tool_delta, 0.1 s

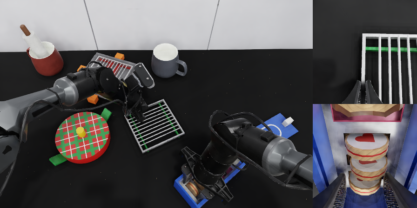R 93 594 156, -20 97 -15, 63 1 -78, 40. L -37 607 397, 45 86 23, 44 1 -90, 4. Camera 628, 0 83 56, 100 0 0

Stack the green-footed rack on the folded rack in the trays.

R499499492501501500501 L511499478500500500496
